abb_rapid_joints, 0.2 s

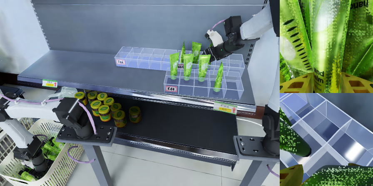R joints 12 108 63 -2 -19 -18, 453 -156 523, 57 45 -69, 62 -79 -1, 49. L joints 88 182 82 14 -7 14, -10 631 74, -12 9 -99, 96 -25 -14, 27. Camera -416 1 1016, 75 17 -64, 16 -98 -8
T_ROB_R: MoveAbsJ [12.3,108.3,63.3,-2.0,-18.6,-17.9], vmax, fine, tool0;
T_ROB_R: g_MoveTo 49.2;
T_ROB_L: MoveAbsJ [88.1,181.6,81.9,14.4,-7.3,13.6], vmax, fine, tool0;
T_ROB_L: g_MoveTo 26.8;

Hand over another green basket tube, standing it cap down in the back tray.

T_ROB_R: MoveAbsJ [12.0,104.8,63.1,-2.8,-18.7,-18.2], vmax, fine, tool0;
T_ROB_R: g_MoveTo 49.9;
T_ROB_L: MoveAbsJ [87.8,176.5,77.5,13.7,-7.9,13.3], vmax, fine, tool0;
T_ROB_L: g_MoveTo 0.0;
